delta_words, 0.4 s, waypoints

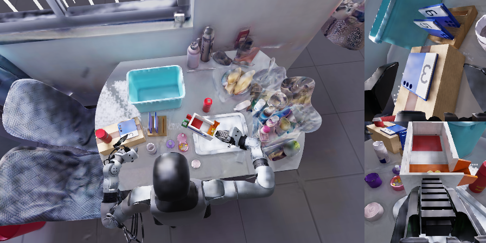R 172 901 297, -84 35 41, 44 1 90, 22. L -257 931 264, 34 43 84, 44 72 -54, 81. Camera 1068, -1 93 37, 100 1 0

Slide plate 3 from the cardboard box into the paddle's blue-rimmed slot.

R right 0 close 22 L left 19 down 23 away 13 tipnear 8 ccw 2 tipleft 22 open 1
